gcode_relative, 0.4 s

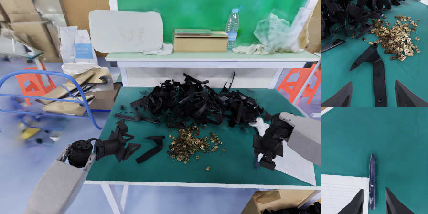R 567 -369 48, 9 -6 -99, 46 89 -1, 27. L 583 163 125, 56 -71 -41, -80 -60 -6, 54. Base. Camera 155 61 634, 79 0 -61, 0 -100 0

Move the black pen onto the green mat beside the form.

T1 G91 G1 X-1.3 Y4.6 Z-3.5 A0.3 B0.3 C0.3 S28.4
T2 G91 G1 X0.0 Y0.0 Z0.0 A0.0 B0.0 C0.0 S55.0
